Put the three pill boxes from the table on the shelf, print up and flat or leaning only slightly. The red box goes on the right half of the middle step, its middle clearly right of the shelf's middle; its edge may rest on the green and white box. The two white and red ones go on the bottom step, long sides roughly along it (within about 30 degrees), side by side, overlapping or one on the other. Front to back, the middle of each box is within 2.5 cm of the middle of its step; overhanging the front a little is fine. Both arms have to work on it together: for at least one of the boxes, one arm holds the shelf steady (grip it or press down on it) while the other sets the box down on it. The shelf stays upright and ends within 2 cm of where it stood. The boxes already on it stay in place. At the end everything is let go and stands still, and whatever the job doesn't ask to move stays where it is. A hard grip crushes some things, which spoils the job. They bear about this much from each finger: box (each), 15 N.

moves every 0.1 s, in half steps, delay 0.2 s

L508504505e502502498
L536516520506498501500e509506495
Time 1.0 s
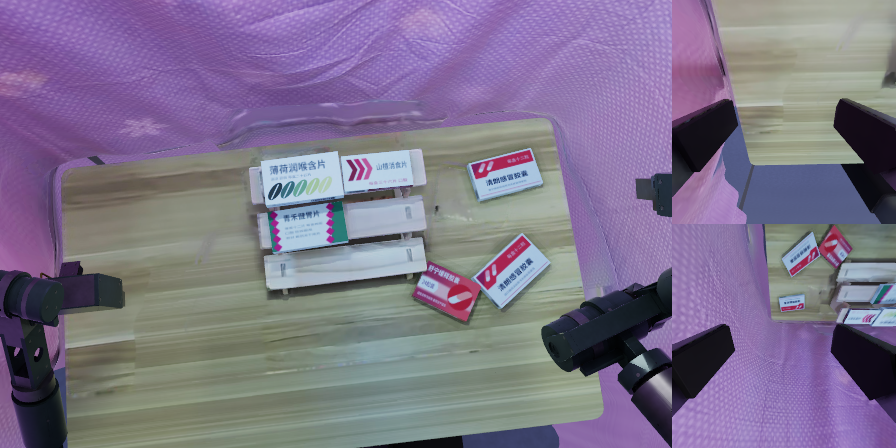C578 R599660297497595530401501488080e588673260 L402729268501600502599499511080e403715205

L570528538514498503500e517512490
L606540545518500504500e524516484
L638546547522500500500e530518481
L667546540525502495500e534518479
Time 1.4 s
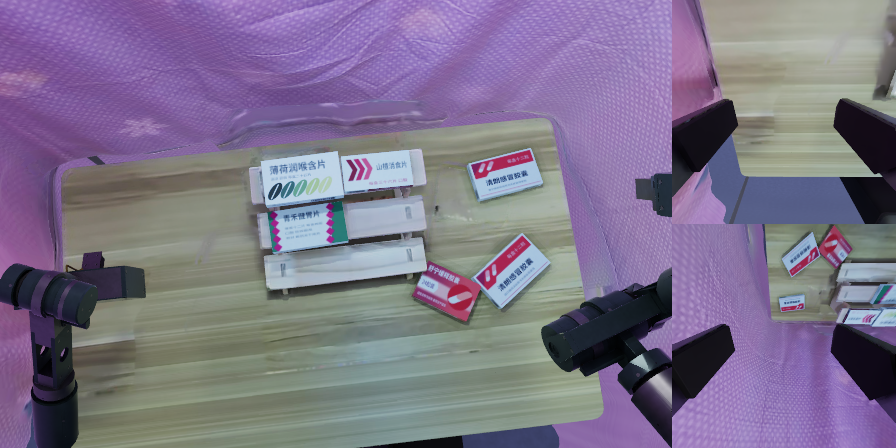C578 R599660297497595530401501488080e588673260 L415734276497599511599501512080e405716204

L691542524525504489500e539518478
L701534505524506482500e539518476
L696524486522508478500e537516476
L676512474518508478500e533512477
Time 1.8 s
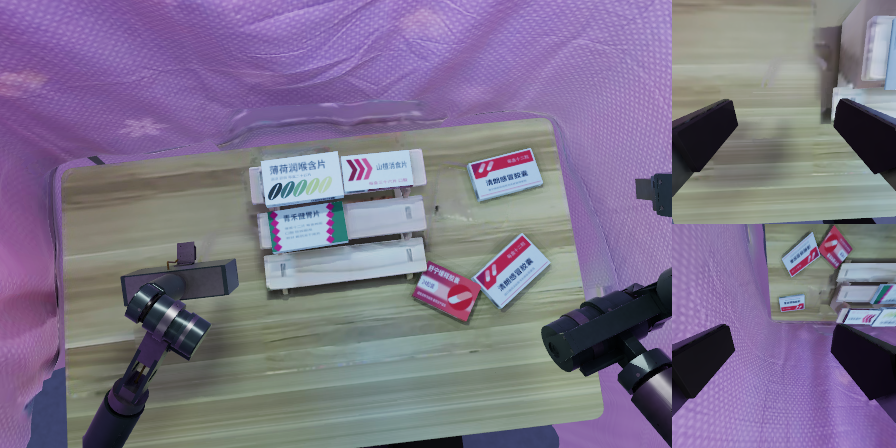C578 R599660297497595530401501488080e588673260 L453742283505595531599492510080e412720200

L638504470512508481500e528508485
L585502479505504488500e519504490
L533500489e509502495
L508498497
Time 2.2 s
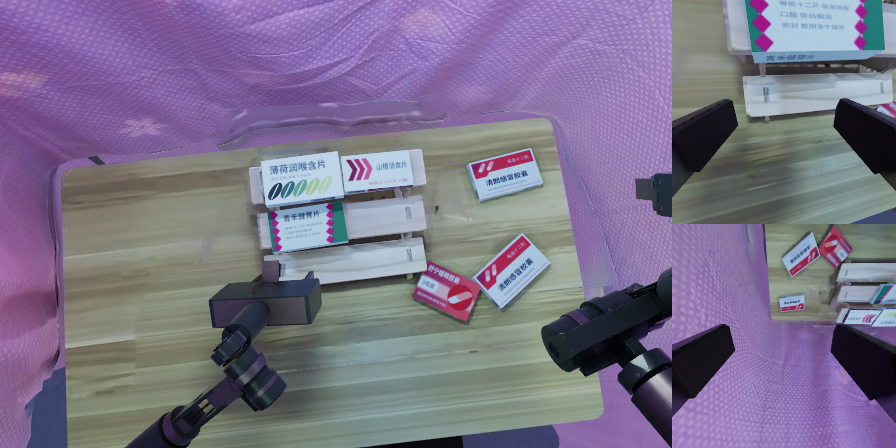C578 R599660297497595530401501488080e588673260 L481744278517590539598480503080e417722197

hold
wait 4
L507522511e498502498
L517570532e499502494
L520608540e499504492
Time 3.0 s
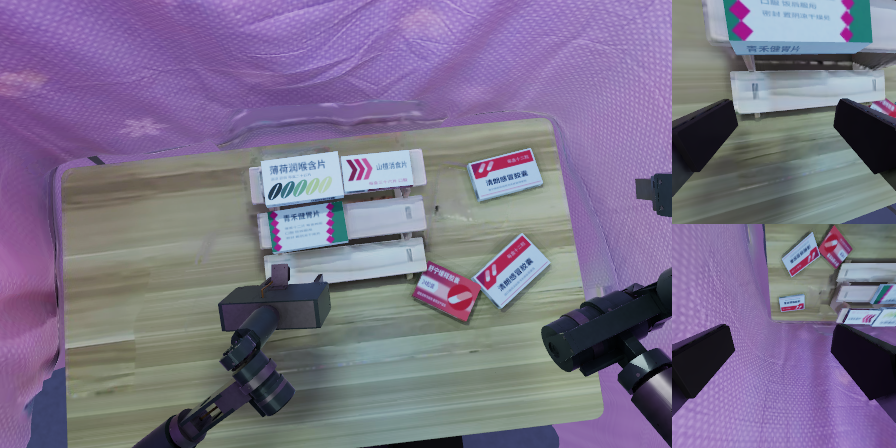C578 R599660297497595530401501488080e588673260 L483745279518590540598479503080e418722196

L511594527e499502492
L503542510e498502496
L500508502
hold
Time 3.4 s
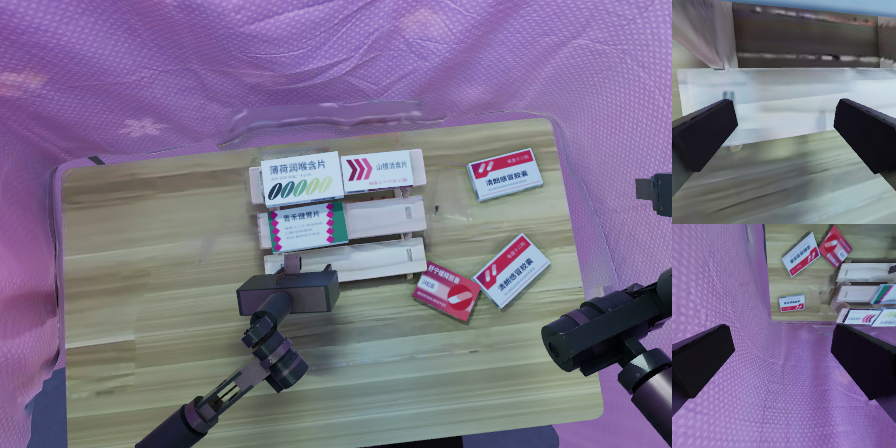C578 R599660297497595530401501488080e588673260 L486761285518590540598479503080e418722195

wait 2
R500502504500498498500e500502500
R498510516500490496500e504508498
R497522532501480490500e509518495
R497536546499472486500e511526491
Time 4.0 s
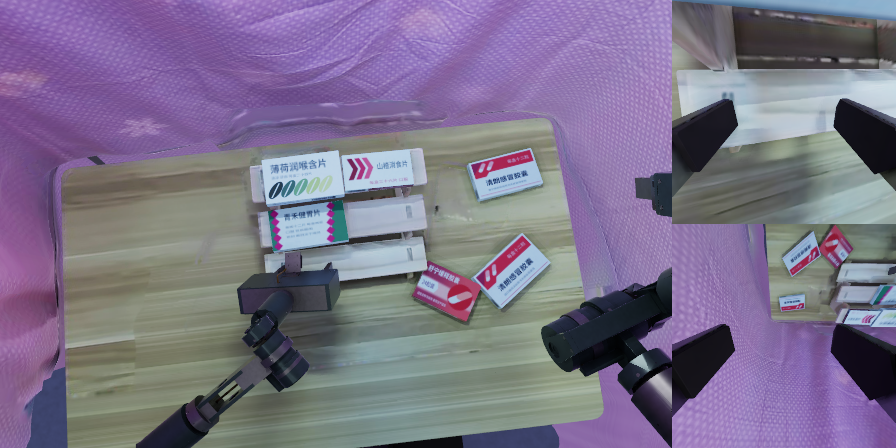C578 R599661299497595531401502484080e589674260 L486761285518590540598479503080e418722195

R494550556500464482500e515534490
R491566565500458480500e520540486
R487582571498452480500e522544482
R485596571494446479500e522546480
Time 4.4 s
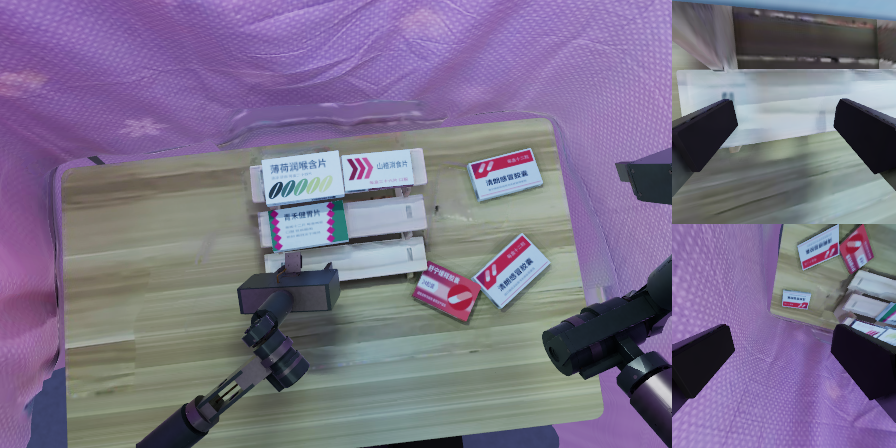C578 R597670311501595532410515459080e592680258 L486761285518590540598479503080e418722195

R483610569494442477500e525548476
R479624562494440479500e527552473
R476638554494438481500e527552469
R477646544494440483500e528550467
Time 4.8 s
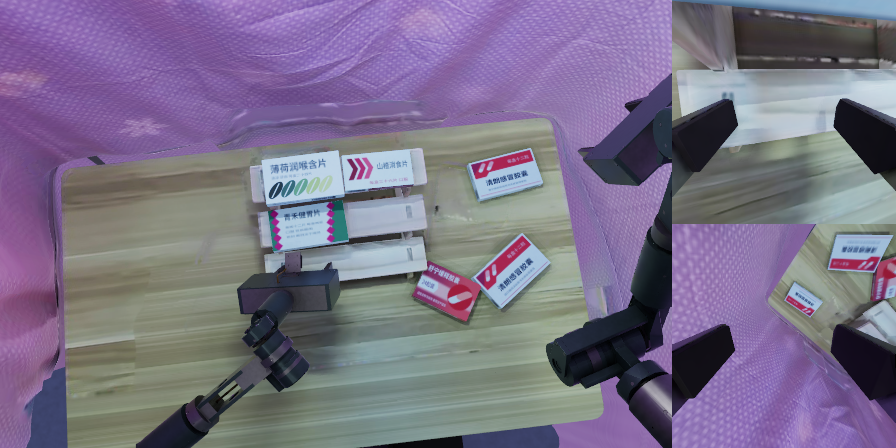C578 R593693327502595530440526424080e597690253 L486761285518590540598479503080e418722195

R479654532492442485500e528548467
R480654520491444487500e528544467
R483650508491446491500e526540466
R486644499493452493500e524536466
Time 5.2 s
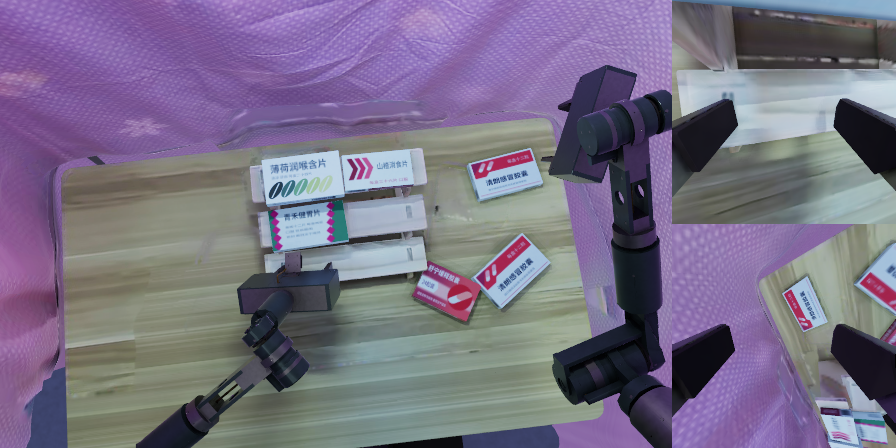C578 R588724335500596527482526405080e602700246 L486761285518590540598479503080e418722195

R489632491495458493500e521532468
R492614485494464495500e519528472
R496592483494472497500e514520477
R499568486496480498500e512514483
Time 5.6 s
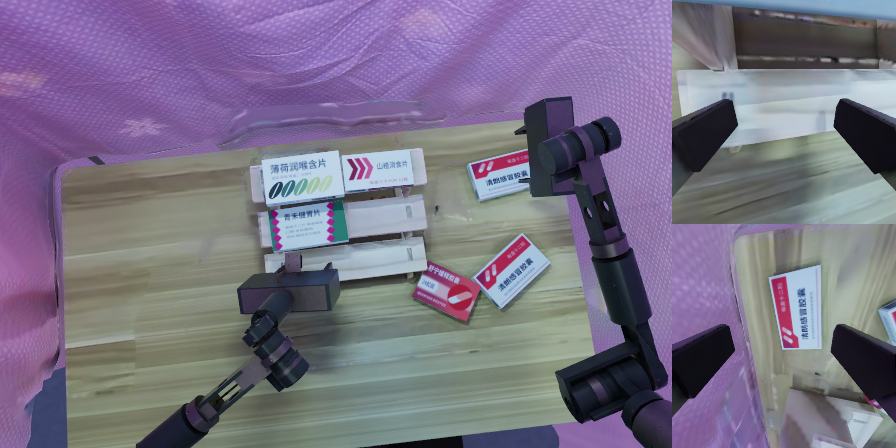C578 R584751334496597522515523404080e606706240 L486761285518590540598479503080e418722195

R499540492498488498500e507510489
R500516496e502504496
hold
hold
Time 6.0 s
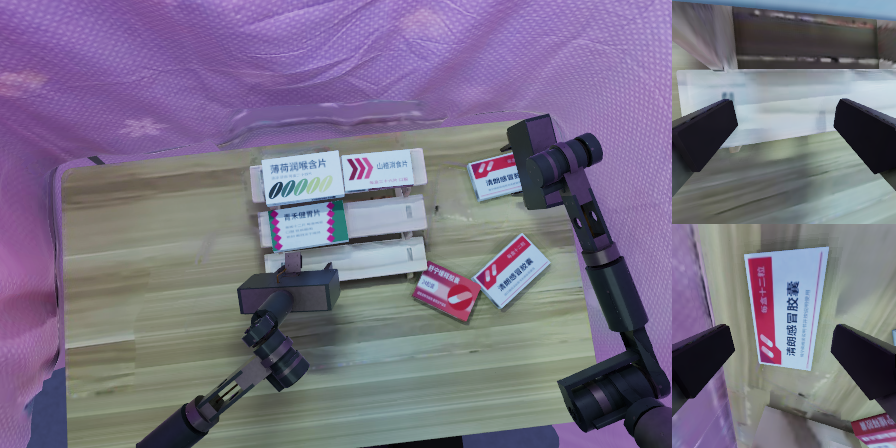C578 R584760333495598520525521405080e608708238 L486761285518590540598479503080e418722195

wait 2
R500510502
R502520504
R504522502
R504520502
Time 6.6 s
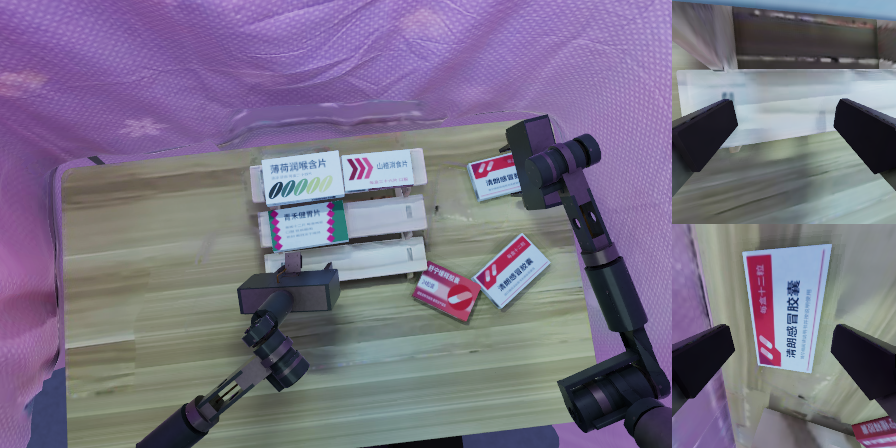C578 R584762333495598520525521405080e608709238 L486761285518590540598479503080e418722195

R502518502
R500516502e518498504
R500514502e518498504
R504512500
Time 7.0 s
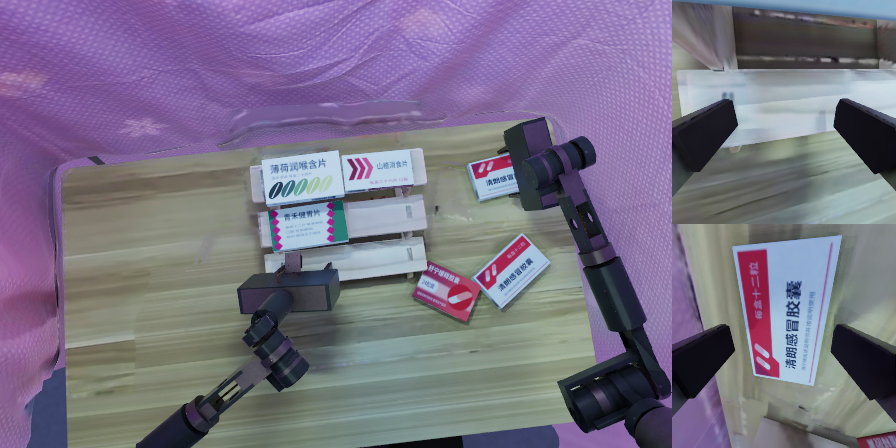C578 R584766334494598520525521406080e609709237 L486761285518590540598479503080e418722195

R500510502
R500510504
R500508504
R498506504496500500500
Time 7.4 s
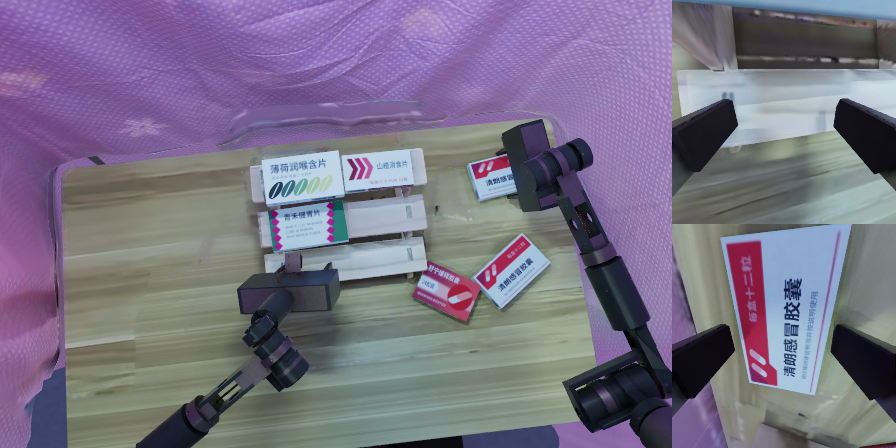C578 R585769334495598520526520405080e611708238 L486761285518590540598479503080e418722195

R497504506494500499500
R497502508494500499500
R500502504e508486517
R500502504496500498500e508484519
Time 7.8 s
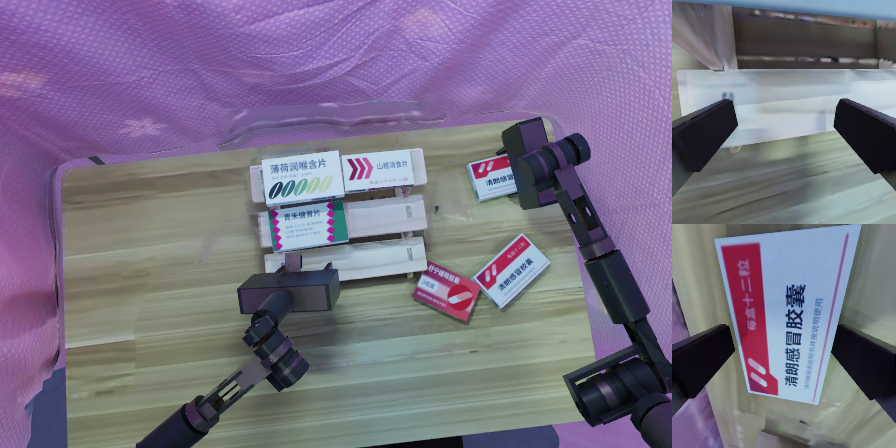C578 R585770335496598517525517405080e611706240 L486761285518590540598479503080e418722195

R502504504492500497500
R500502504492500497500
R498500504494502497500
R498502502494500499500
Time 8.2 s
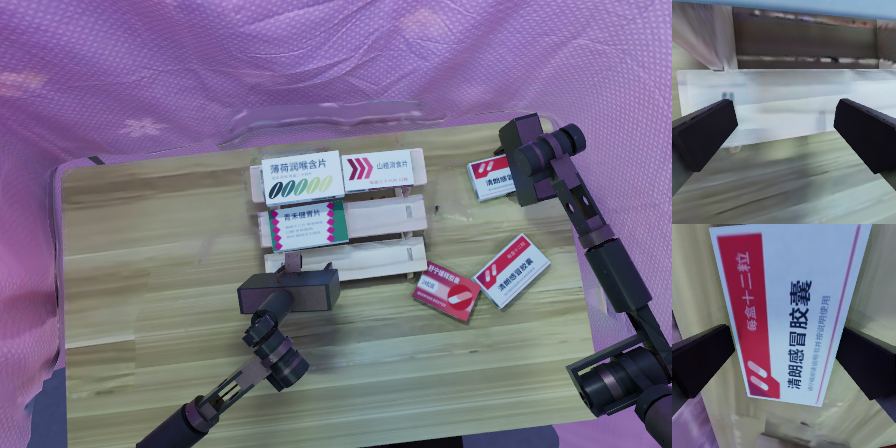C578 R585771335497599512525512404080e611702245 L486761285518590540598479503080e418722195

R500504502494500499500
R500504502494500497500
R498502500494500497500
R498502500494500499500
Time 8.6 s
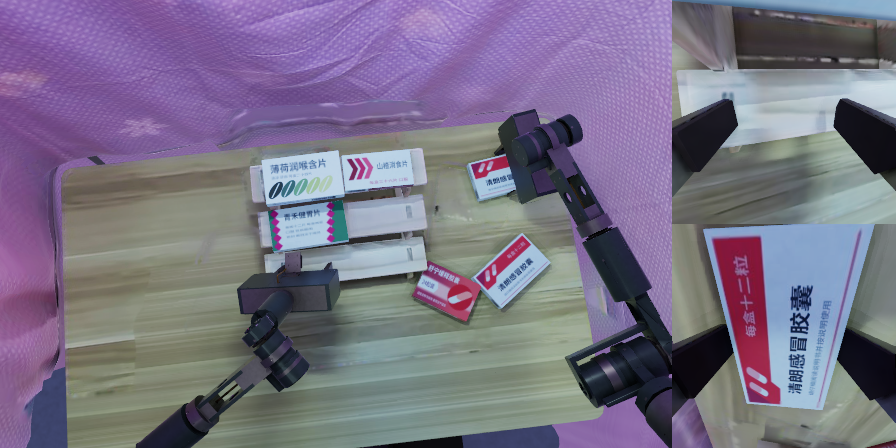C578 R585772335499600508525508404080e609699248 L486761285518590540598479503080e418722195

R500502502
R500502502496500500495
R498504500492500497495e502476520
R500502500492500497500e499472524
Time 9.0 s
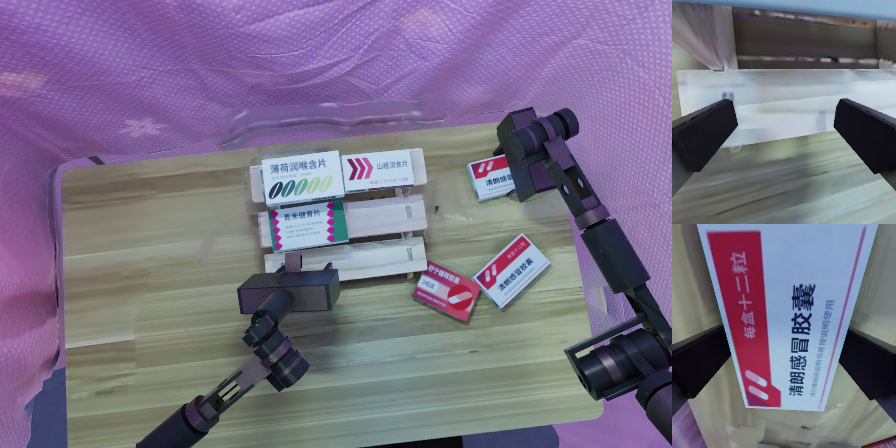C578 R585773335499600503525503403078e608696251 L486761285518590540598479503080e418722195

R504500502
R500500500
hold
hold
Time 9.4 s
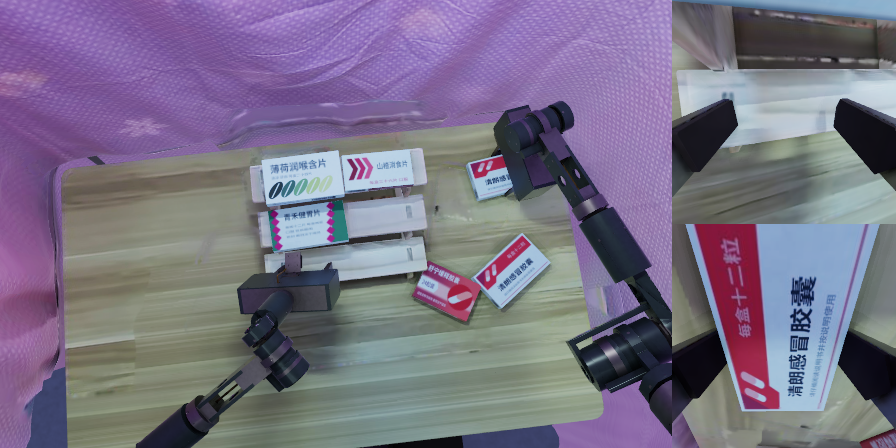C578 R584773335500600500525500403076e608692254 L486761285518590540598479503080e418722195

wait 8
R500482500
R500464500
R501436476502502500500
R503416448504504500500
R477428435506504503500
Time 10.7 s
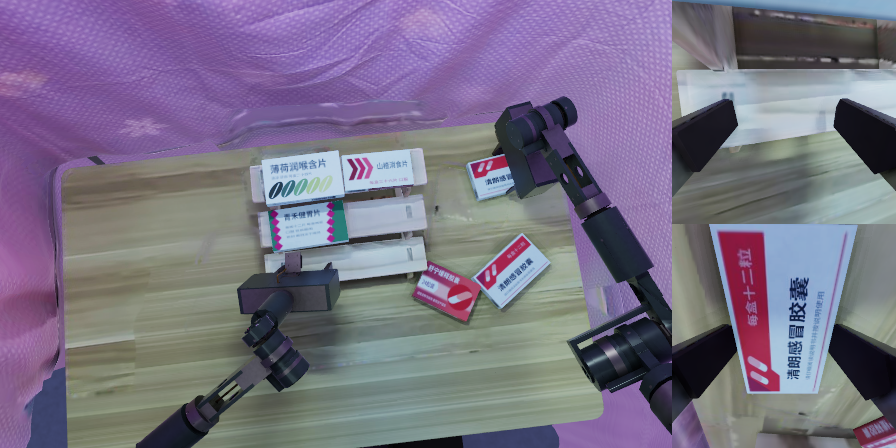C578 R584767334500600500526500403076e608694252 L486761285518590540598479503080e418722195

R449438434508504503500
R437442431506502503500
R435442429506502503500
R435440431506502501500e482520476
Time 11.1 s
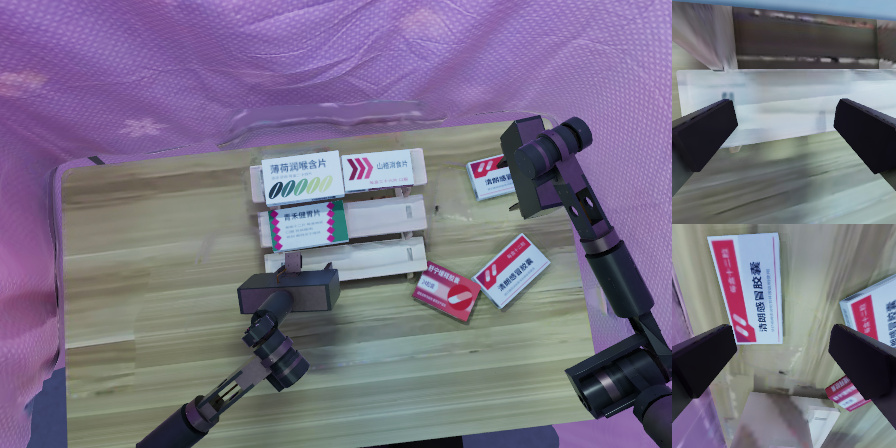C578 R577750319499600504522504403076e609704243 L486761285518590540598479503080e418722195

R433440431506502501500e484514484
R437438433506502501500
R435438431506502503500
R460464460
